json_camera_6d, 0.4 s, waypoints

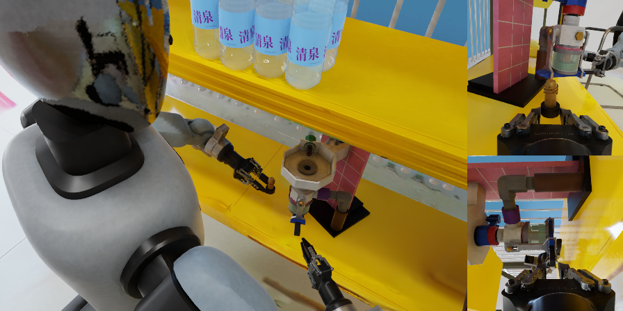R 188 235 967, -32 -68 66, -2 70 71, 19. L 110 104 1140, 75 61 -26, -62 49 -61, 30. Camera 924, 0 -70 -71
{"right": {"position": [0.188, 0.235, 0.967], "rotation": [0.948, -0.215, 0.234, -0.018, 0.700, 0.714], "gripper": 0.019}, "left": {"position": [0.110, 0.104, 1.140], "rotation": [0.246, -0.619, -0.746, -0.617, 0.494, -0.613], "gripper": 0.030}}

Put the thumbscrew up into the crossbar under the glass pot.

{"right": {"position": [0.188, 0.235, 0.967], "rotation": [0.948, -0.215, 0.233, -0.017, 0.699, 0.715], "gripper": 0.020}, "left": {"position": [0.140, 0.175, 1.101], "rotation": [0.206, -0.569, -0.796, -0.621, 0.553, -0.555], "gripper": 0.019}}
